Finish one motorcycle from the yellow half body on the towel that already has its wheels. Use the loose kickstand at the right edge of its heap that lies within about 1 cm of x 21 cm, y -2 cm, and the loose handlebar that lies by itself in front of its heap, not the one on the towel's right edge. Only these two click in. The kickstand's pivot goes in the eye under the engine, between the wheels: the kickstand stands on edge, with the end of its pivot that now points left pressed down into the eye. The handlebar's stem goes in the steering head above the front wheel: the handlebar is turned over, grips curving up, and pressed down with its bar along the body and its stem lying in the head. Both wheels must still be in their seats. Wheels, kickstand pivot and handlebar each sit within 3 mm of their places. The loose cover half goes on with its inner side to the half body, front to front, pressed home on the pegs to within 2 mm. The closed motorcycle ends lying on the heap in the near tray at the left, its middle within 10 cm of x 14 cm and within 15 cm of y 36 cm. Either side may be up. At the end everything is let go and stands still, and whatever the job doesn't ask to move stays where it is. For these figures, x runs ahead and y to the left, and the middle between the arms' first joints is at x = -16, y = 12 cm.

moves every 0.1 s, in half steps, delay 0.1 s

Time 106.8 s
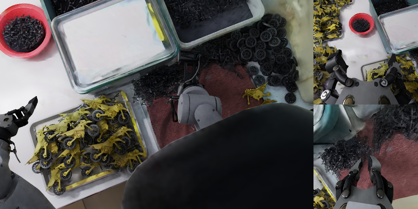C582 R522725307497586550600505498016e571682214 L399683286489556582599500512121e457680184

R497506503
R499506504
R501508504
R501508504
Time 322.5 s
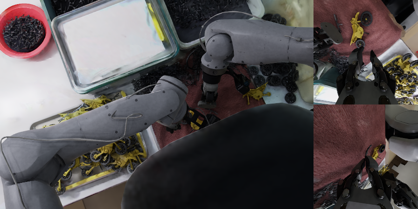C582 R539729284498575434494434425002e598634300 L517716271523597489453500411017e434640244

hold
hold
hold
R500502500497500503499
R499506502494500504499
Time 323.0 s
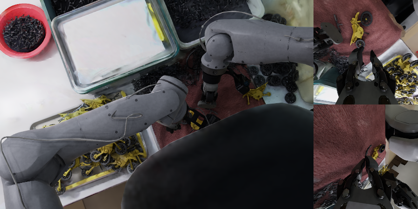C582 R539728284498575434495434425002e598634300 L517716271523597489453500411017e434640244

R499508502494500504499
R497508501494500504499e483494507
R496508501494500504499e480492508
R501508504495500503499
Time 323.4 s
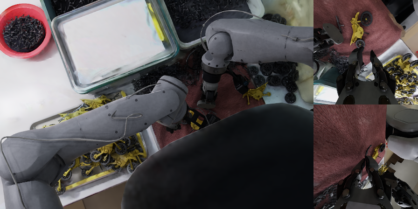C582 R538730284495572431497430428002e596635301 L517716271523597489453500411017e434640244

R499504502
hold
R501500498497498501514
R501500498497498501511
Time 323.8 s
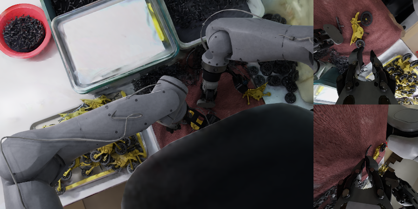C582 R538730285494571429498429429004e595634301 L517716271523597489453500411017e434640244

R501500498500500500508
hold
hold
hold
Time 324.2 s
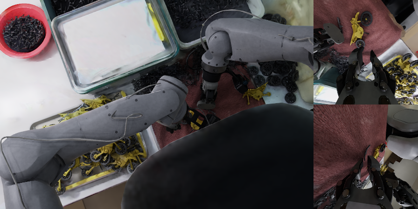C582 R538731285494571429498429429012e595635301 L517716271523597489453500411017e434640244

R501500504
R501500509
R502500513
R500498513
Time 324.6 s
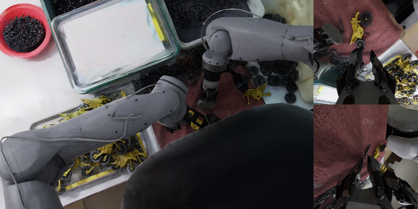C582 R539731286494570429498429430012e594634301 L517716271523597489453500411017e434640244

R497492514e489486507
R497484516e491480508
R500478519
R502474518
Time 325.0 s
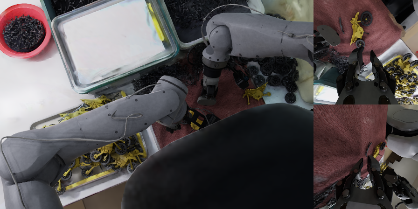C582 R539728288494570429498429430012e594632302 L517716271523597489453500411017e434640244

R501484511
R501494504
hold
hold
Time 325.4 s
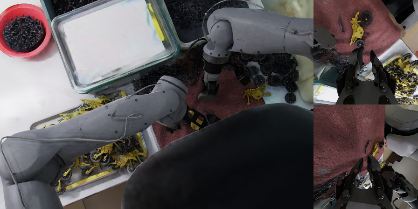C582 R539726290494571429498429429012e594630302 L517716271523597489453500411017e434639244

R504478520500508500506
R505456540501516498506
R505460540501514498500 Le501472515
R506470525501522498500 Le502464518
R509476518501534496500e540464495 L495500503
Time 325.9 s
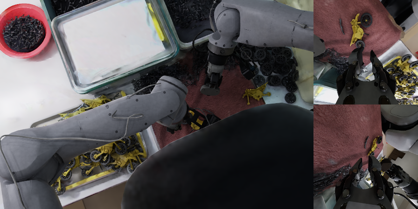C582 R539719296487570430488429431017e599626302 L517716271523597489454500411017e434638245

R513474517501538496500e549460491
R518476517502536494500 L503500497
R514476515501538496500 Le504462518
R513476513501538498500 Le506454521
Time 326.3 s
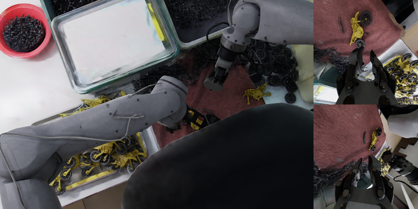C582 R541714299471572437468430436017e608621299 L518716270524596488454500411017e434635246

R513476513501538496500 L494500504
R514476513499538496500
R511476512499534497500 L523506518496488499495
R511480510501532498500 L546512539490476499495e551486530
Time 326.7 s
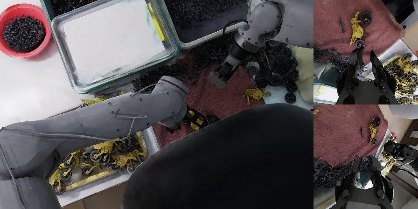C582 R543710302459573445452431445017e618618295 L518716271523597488455500411017e436632248

R508484507501526498500 L547514541492476499500e555486529
R508484507501524498500e531484477 L543514546494476498500
R508482509501528498500e532484473 L547514548492472497500
R509482510501524498500 L547512543492474497500
